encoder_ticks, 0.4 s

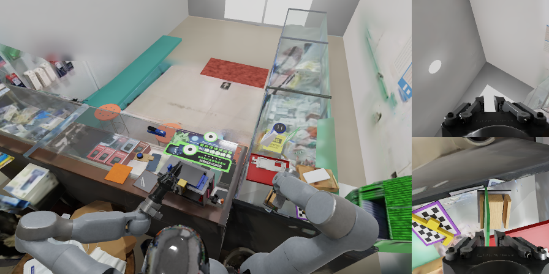R joints -78 -65 11 120 2 14 -23, 394 -466 138, 31 -24 -92, 62 78 0, 17. L joints 147 30 -76 -130 -17 5 -59, 483 31 313, 72 -61 34, -9 -57 -81, 17. Camera -105 -49 1154, 67 -5 -74, -6 -100 1
1157,1312,2178,3413,2073,2203,1783,17,3720,2384,1185,573,1854,2107,1376,17

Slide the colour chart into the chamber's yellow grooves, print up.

1209,1288,2175,3427,2092,2240,1769,18,3720,2384,1185,573,1854,2107,1376,18
